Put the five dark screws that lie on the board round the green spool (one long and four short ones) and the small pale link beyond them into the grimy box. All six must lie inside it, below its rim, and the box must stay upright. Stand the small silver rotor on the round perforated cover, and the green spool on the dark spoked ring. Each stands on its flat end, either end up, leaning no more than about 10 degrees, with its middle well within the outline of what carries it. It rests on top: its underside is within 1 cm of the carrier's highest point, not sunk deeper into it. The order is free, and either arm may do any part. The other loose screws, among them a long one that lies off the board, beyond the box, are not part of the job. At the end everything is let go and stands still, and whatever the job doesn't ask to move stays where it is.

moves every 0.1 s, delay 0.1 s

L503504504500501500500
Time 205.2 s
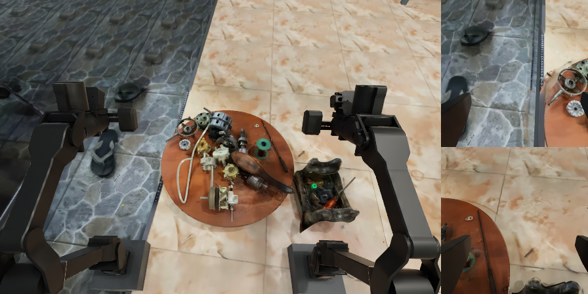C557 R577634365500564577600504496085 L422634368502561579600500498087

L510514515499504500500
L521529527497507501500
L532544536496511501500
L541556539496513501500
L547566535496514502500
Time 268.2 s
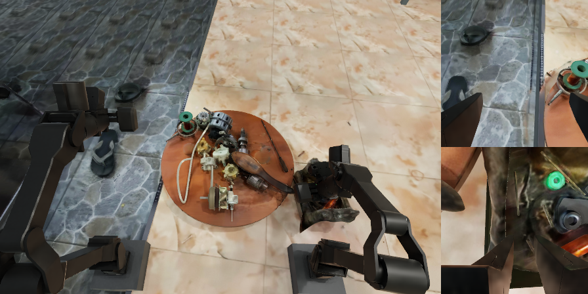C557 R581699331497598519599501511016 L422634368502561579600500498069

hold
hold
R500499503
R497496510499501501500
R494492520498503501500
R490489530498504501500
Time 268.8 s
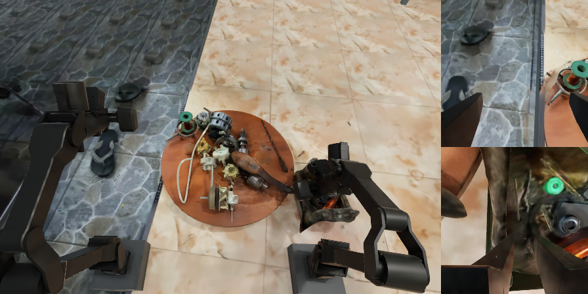C557 R581697333497598518599501510016 L422634368502561579600500498069

R485488538497505501500
R480489543497506501500
R474492546497507501500
R469496547496507501500
R465500546496506500500
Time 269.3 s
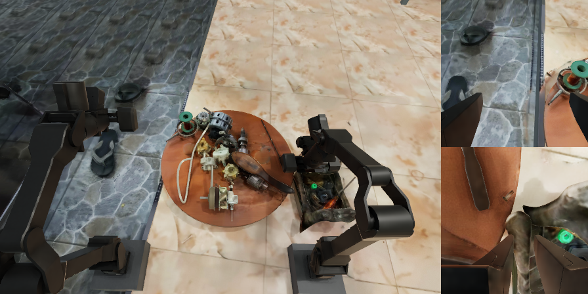C557 R571693354497599513600503500016 L422634368502561579600500498069

R462504543497506500500
R461507538498506500500
R463510531498506499500
R468510523498505499500
R475508517498503499500
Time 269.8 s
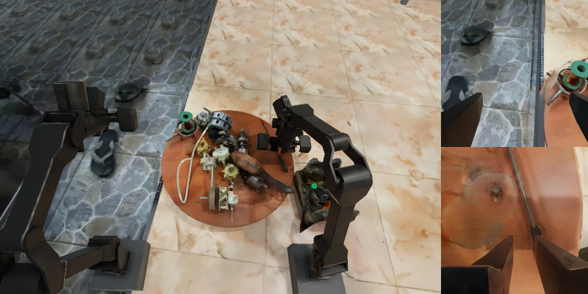C557 R553697373499600509599502490016 L422634368502561579600500498069

R485505510
R494503503
hold
hold
hold
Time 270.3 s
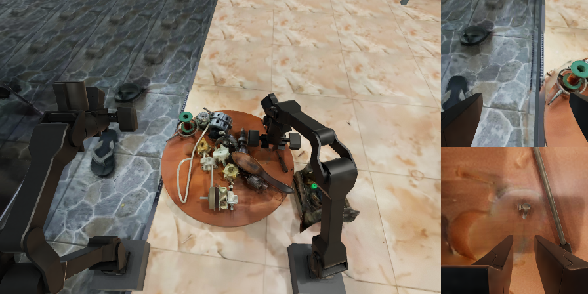C557 R548699377500600507599500488016 L422634368502561579600500498069

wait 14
R501504502
R501509504
R501511505
R501510506
R500506504
R499505503
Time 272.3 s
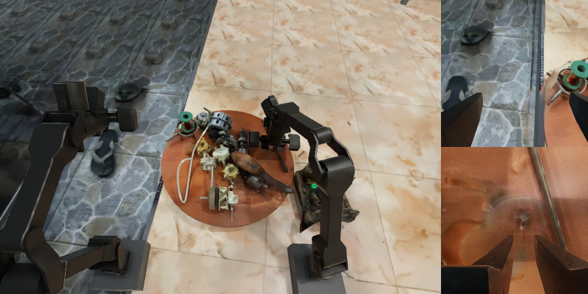C557 R549703378501600507599500487016 L422634368502561579600500498069

R499506502
R500505501
R500505501
R499505501
R499504501
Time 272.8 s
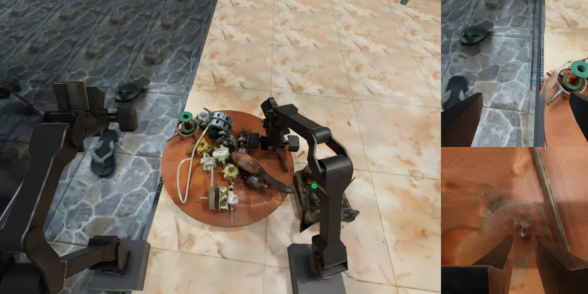C557 R549705379501600507599500487016 L422634368502561579600500498069

R500501500501500500483
R500500500500501500483
hold
R498500501
hold
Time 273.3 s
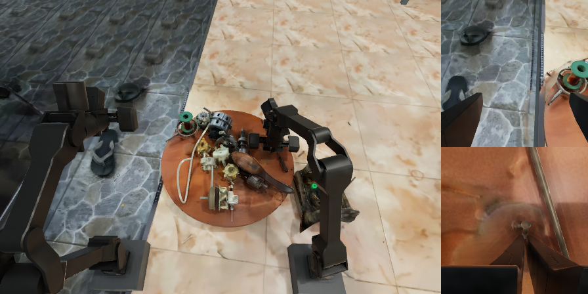C557 R549706379501600507599499487001 L422634368502561579600500498069

hold
R500494500
R500488500
R500484500
R500486500
R500492500
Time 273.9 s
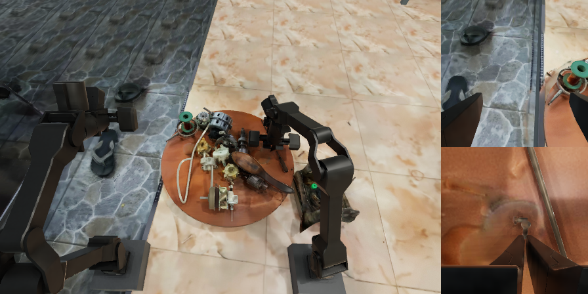C557 R549701379501600507599500487001 L422634368502561579600500498069

R500497500
hold
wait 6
R503499499
R511497494501498501499
R522492487501497501499
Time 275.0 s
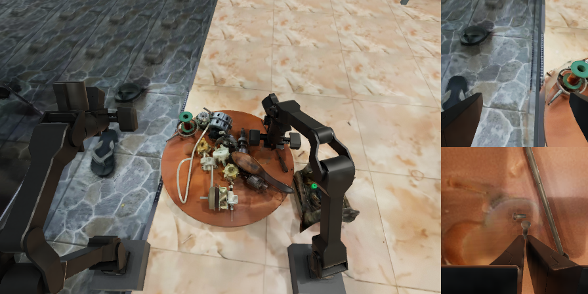C557 R550700378501600507599500487001 L422634368502561579600500498069

R532490480502496501499
R538488473502495500499
R541490465502494500499
R541493459503494500499
R540496454504494500499
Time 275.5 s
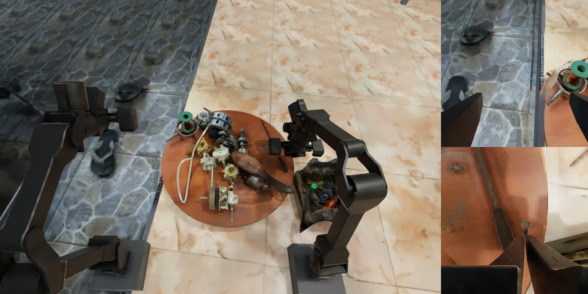C557 R567695365499599510600502495001 L422634368502561579600500498069

R535500451504493500499
R529504450503493499499
R523508453503494499499
R518511457503494499499
R513511464503495499499
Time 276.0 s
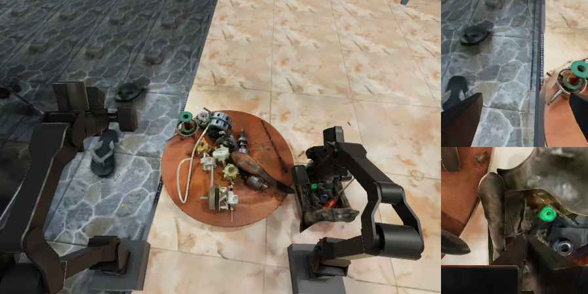C557 R581696340497599516600502506001 L422634368502561579600500498069

R508509474503496499499
R504506485
R501502494
hold
hold
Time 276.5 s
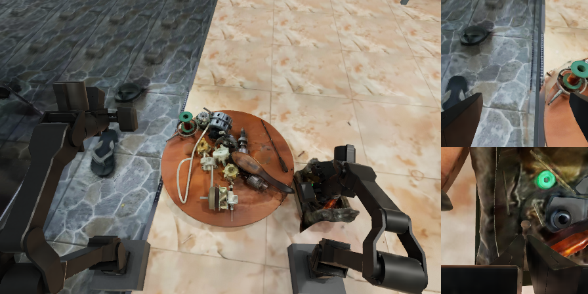C557 R584699331497598519599501511001 L422634368502561579600500498069

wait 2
R502506500
R504511501
R504514502
R504514501
R504514500
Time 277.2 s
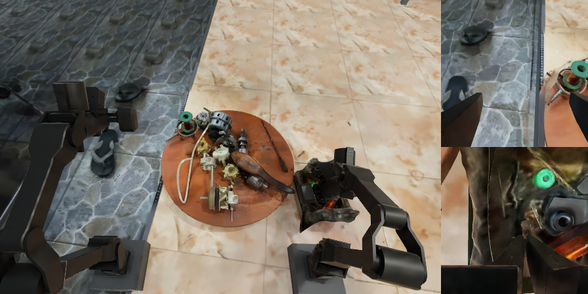C557 R585703331497598519599501510001 L422634368502561579600500498069

R504514501
R503514501
R502515501
R502515500
R501515501
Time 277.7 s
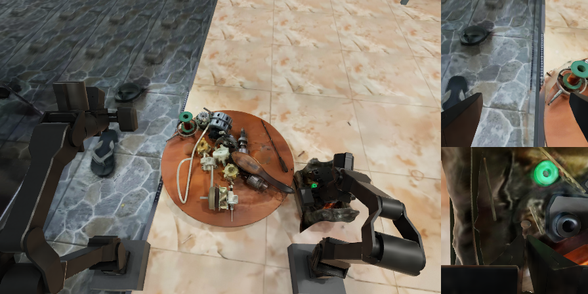C557 R587711331497598519599501510001 L422634368502561579600500498069

R501514501
R500515500
R500509500500500500517
R500503500500500500517
R500500500500500500514
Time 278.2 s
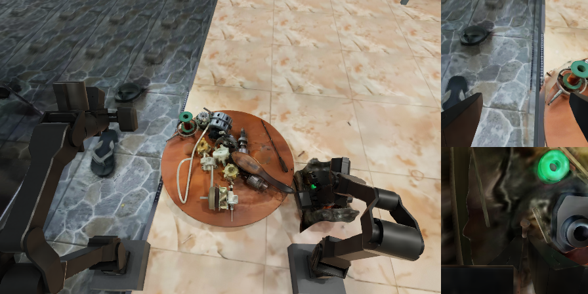C557 R587716331497598519599501510011 L422634368502561579600500498069

hold
hold
hold
hold
hold
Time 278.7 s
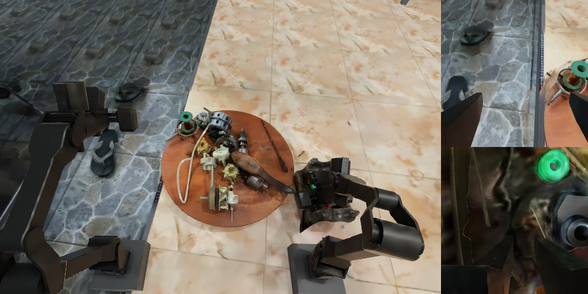C557 R587716331497598519599501510017 L422634368502561579600500498069

R500494500
R499488500
R499484501
R499488501
R498489500
R496488499
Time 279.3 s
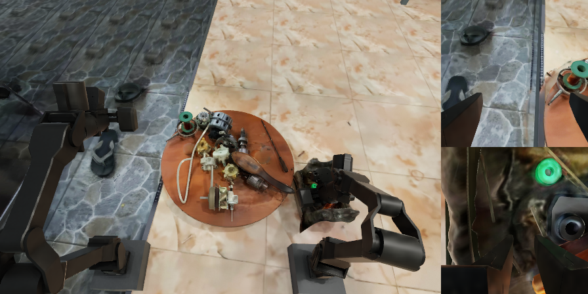C557 R587711331497598519599501511017 L422634368502561579600500498069

R495485500
R494486499
R495489500
R496489499
R495487500
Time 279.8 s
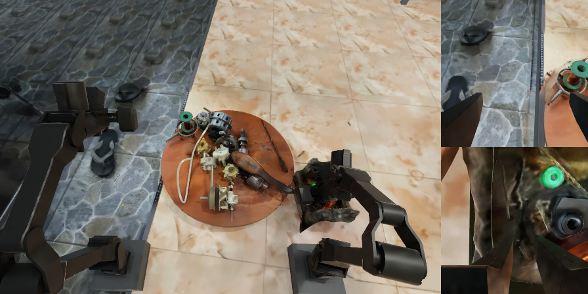C557 R584704331496598519599502511017 L422634368502561579600500498069

R494485500
R494486499
R496490499
R498495500
R500498500
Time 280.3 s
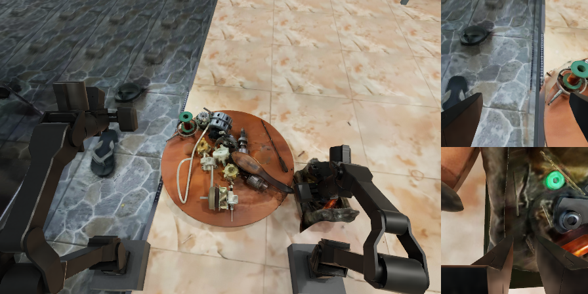C557 R581699331497598519599501511017 L422634368502561579600500498069

hold
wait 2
R499499502500499500500
R498496508499495500500
R496492516499490499500
R493489525500485498500
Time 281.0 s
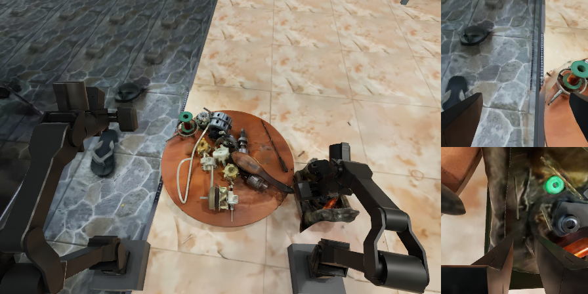C557 R581698333496598518599501515017 L422634368502561579600500498069

R489488531499480499500
R487487537499477499500
R484489541499474499500
R480491544499473499500
R476494545499471499500
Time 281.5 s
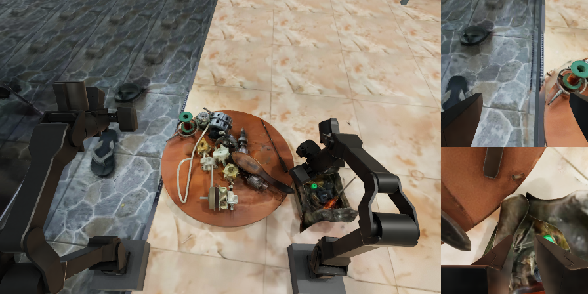C557 R575693350492599514587500550017 L422634368502561579600500498069

R473497545500470499500
R472502542500471499500
R470504539500472500500
R470507535500473500500
R471508530500475500500
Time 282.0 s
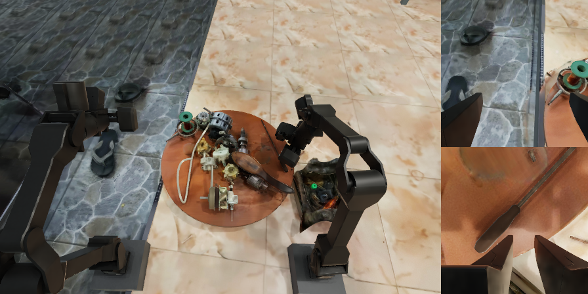C557 R560694372487599506548501588017 L422634368502561579600500498069

R474509525500479500500
R478509519500483500500
R483508514500487501500
R490505508500492500500
R497501503
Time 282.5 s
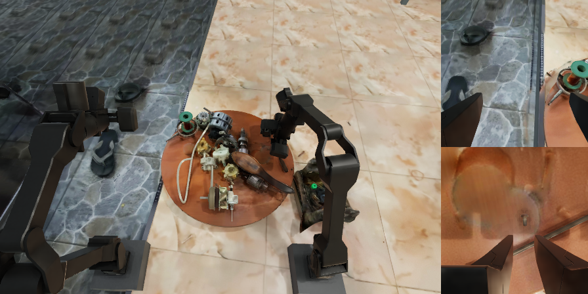C557 R551698380484599502521502598017 L422634368502561579600500498069

hold
hold
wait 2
R497504502
R495508502
R494510502
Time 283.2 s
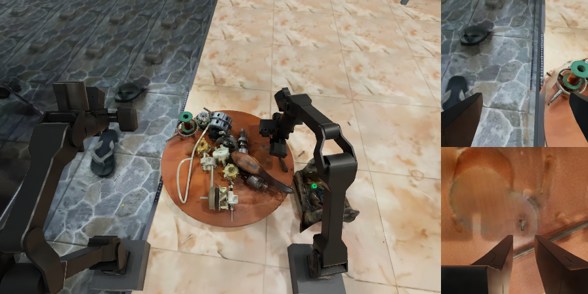C557 R550699381485599502521501598017 L422634368502561579600500498069

R495510501
R497506501
R498506501
R499507501
R500505500
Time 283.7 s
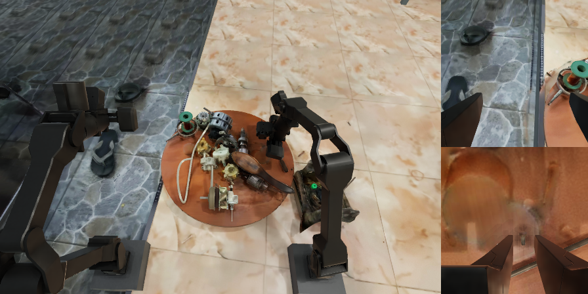C557 R548704381485599502521501598017 L422634368502561579600500498069

R500505500
R500506500
R500506500
R500503499500501501482
R500501500500501501482
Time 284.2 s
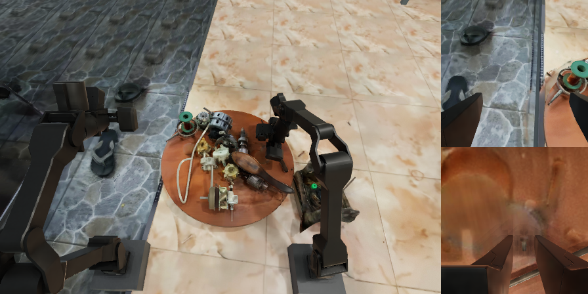C557 R548706381485599502521501598011 L422634368502561579600500498069

R500501500500500500494
R500500500
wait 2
R500494500
R500489500
R500484500
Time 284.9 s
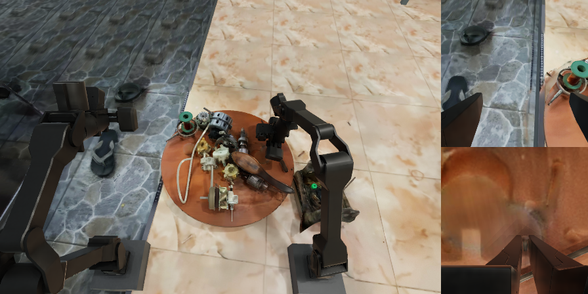C557 R548704381485599502521502598004 L422634368502561579600500498069

R500485500
R500492500
R500498500
hold
hold
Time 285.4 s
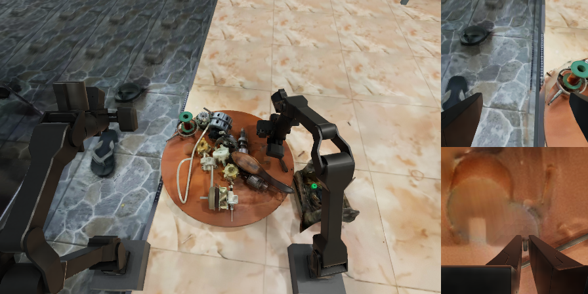C557 R548701381485599502521501598004 L422634368502561579600500498069

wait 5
R502499499500501500496
R508496496500505500496
R515493491500510500496
R523491485500515500496
R528489480500519500496
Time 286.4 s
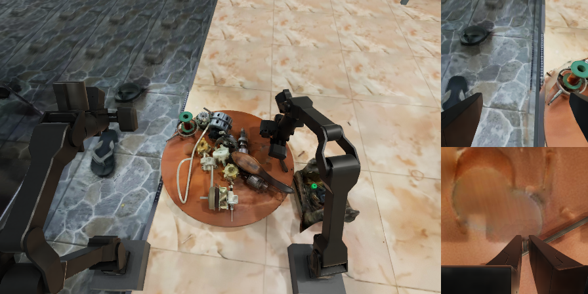C557 R552698378485599504530501595004 L422634368502561579600500498069

R532489474500523500496
R535491468500526500496
R536493464500528500496
R534496460500529501496
R532499456500529501496
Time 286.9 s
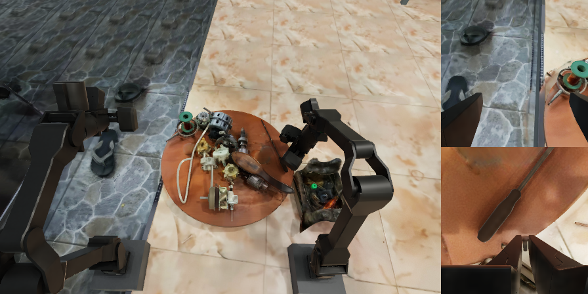C557 R568693364488599510567500574004 L422634368502561579600500498069

R529503455501529501496
R525506455501528501496
R521509457501527501496
R517510460501525501496
R513512464501522501496
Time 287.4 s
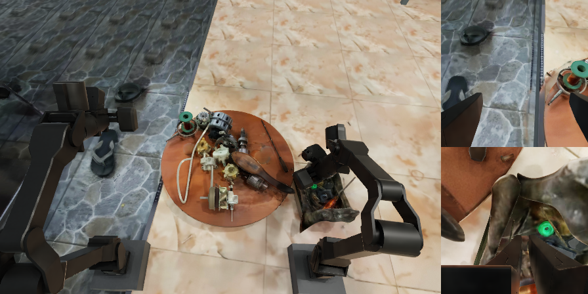C557 R581695340495598517595500530004 L422634368502561579600500498069

R509511471501517501496
R506509479501513501496
R504505488501508501496
R502502495500503500496
hold
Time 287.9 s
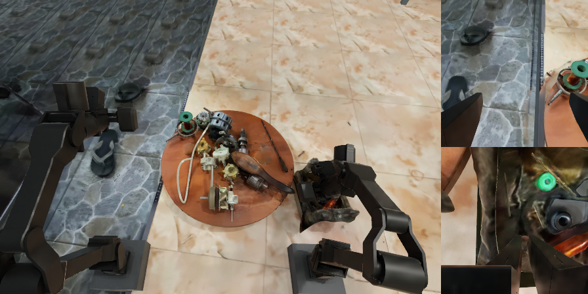C557 R584698331497598519599501511004 L422634368502561579600500498069

hold
hold
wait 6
R501506500
R503511501
R504515500
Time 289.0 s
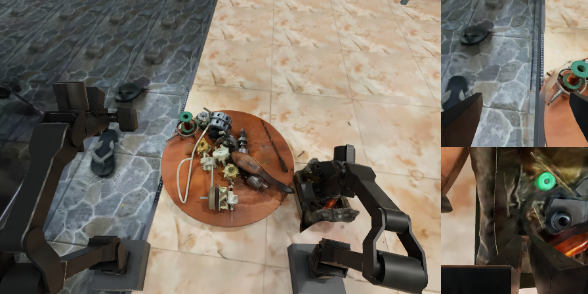C557 R584700331497598519599501511004 L422634368502561579600500498069

R504514501
R504515500
R504514500
R503514500
R502515500
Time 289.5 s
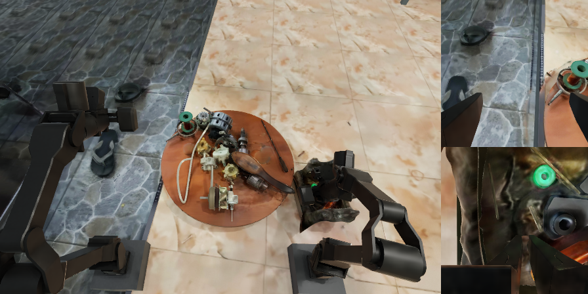C557 R587707331498598519599500511004 L422634368502561579600500498069

R501515500
R501515500
R500515500
R500515500
R499510499500500501514
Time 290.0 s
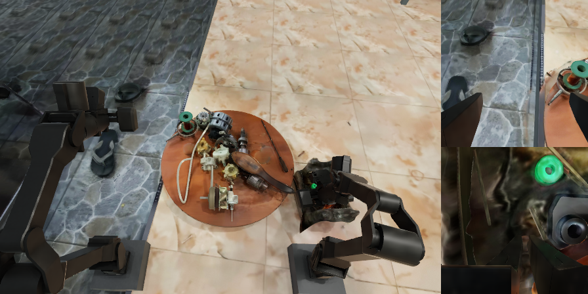C557 R587714331498598519599500511004 L422634368502561579600500498069

R499503500500500501514
R500500500500500500512
hold
hold
hold
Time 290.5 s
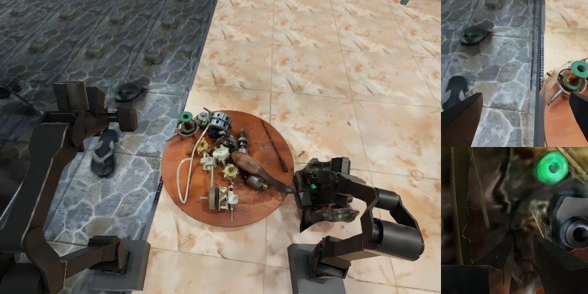C557 R587716331497598519599501510016 L422634368502561579600500498069

hold
hold
R499494500
R498488499
R498484500
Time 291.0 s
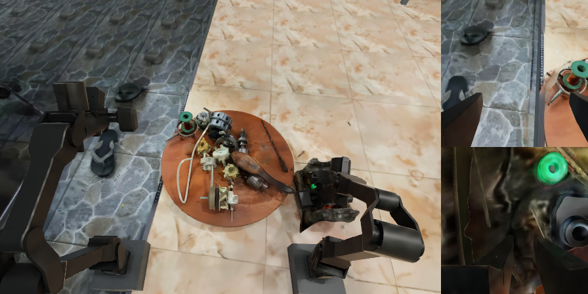C557 R587714331497598519599501511016 L422634368502561579600500498069

R498485501
R499490500
R497490500
R495488499
R493486500
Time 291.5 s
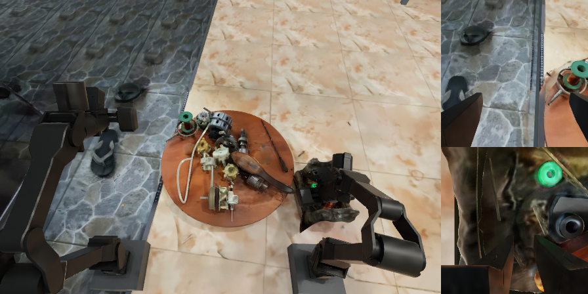C557 R585708331497598519599501511016 L422634368502561579600500498069

R493486499
R493487499
R495490499
R495490499
R494488500
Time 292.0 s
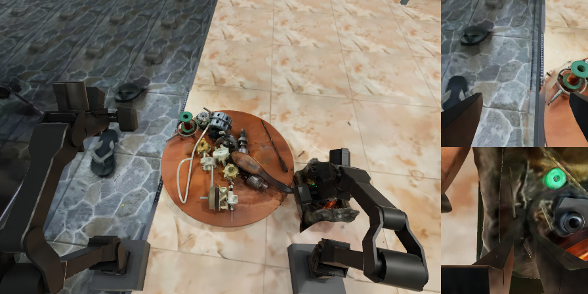C557 R582702331497598519599501511016 L422634368502561579600500498069

R493487500
R493486500
R493486499
R495490499
R498496500
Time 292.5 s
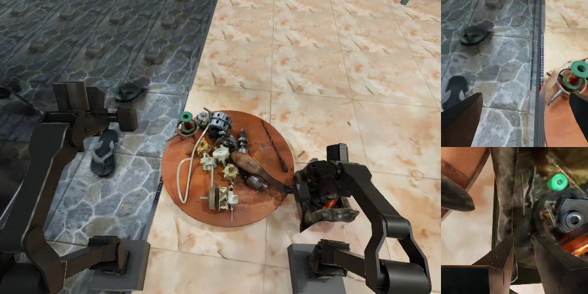C557 R579696330497598519599501511016 L422634368502561579600500498069

hold
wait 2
R500499501499501501500
R499498505498504501500
R498496511498508500500
R496496516496511500500
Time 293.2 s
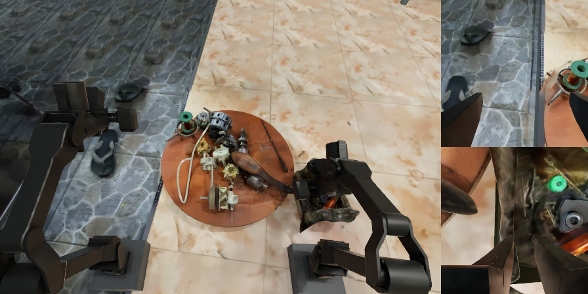C557 R579695332497598518600501507016 L422634368502561579600500498069

R495496521495514500500
R493497524495517500500
R491499527495518499500
R490501528495519498500
R488502528496520498500
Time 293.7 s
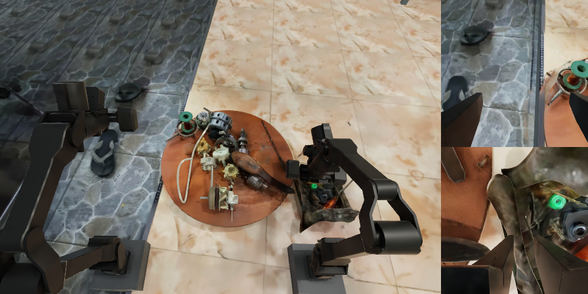C557 R576694344502600510598500481016 L422634368502561579600500498069

R487504527497519497500
R486506524497517497500
R487508521497515497500
R488507518498513497500
R490506513499510497500
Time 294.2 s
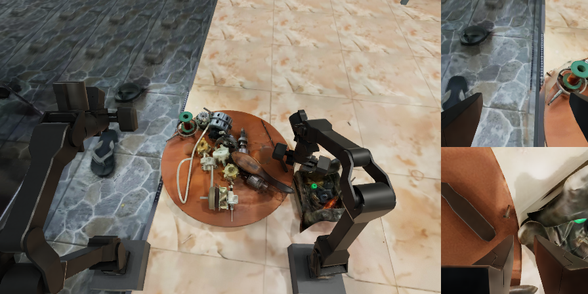C557 R570697356510599503588492453016 L422634368502561579600500498069

R494504507499506498500
R498502503
hold
hold
hold
